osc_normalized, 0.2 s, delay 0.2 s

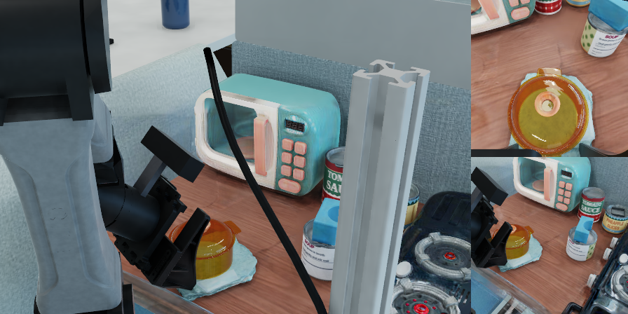R 216 99 18, 70 -23 -67, -33 -94 -2, 74. Camera -224 -315 511, 71 51 -48, 58 -81 0

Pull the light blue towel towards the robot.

[0.002, -0.009, 0.175, -0.010, 0.004, 0.009, -1.00]
